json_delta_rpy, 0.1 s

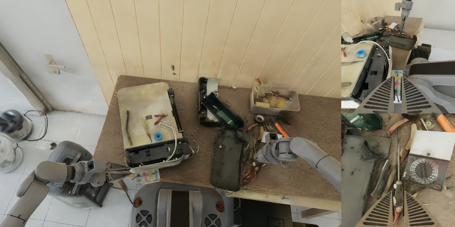R 492 -393 65, 22 -1 -98, -4 -100 0, 23. L 337 243 229, 25 -74 -62, -96 -28 -4, 14. Camera 40 49 1277, 50 2 -87, 6 -100 1

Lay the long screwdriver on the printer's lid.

{"right": {"position": {"x": 2.1, "y": 0.4, "z": -9.2}, "grip": 0.20}}
